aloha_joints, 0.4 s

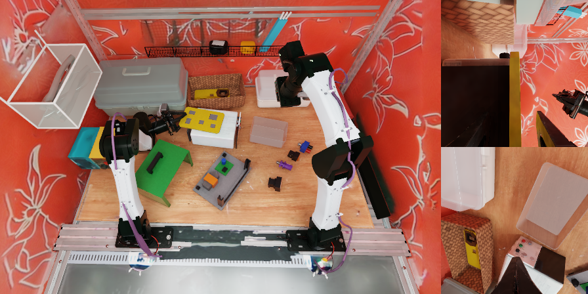R joints 16 118 133 -82 5 97, 443 -187 238, 39 3 -92, -91 -14 -39, 0. L joints 5 136 63 75 69 -92, 487 198 81, 45 -89 1, 0 1 100, 35. Camera -117 12 845, 51 3 -86, 2 -100 -2
[0.096, 2.378, 1.105, 1.303, 1.212, -1.604, 0.38, 0.281, 2.064, 2.325, -1.440, 0.080, 1.701, 0.00]

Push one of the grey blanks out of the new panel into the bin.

[0.096, 2.378, 1.105, 1.302, 1.212, -1.604, 0.00, 0.281, 2.064, 2.325, -1.440, 0.080, 1.701, 0.00]
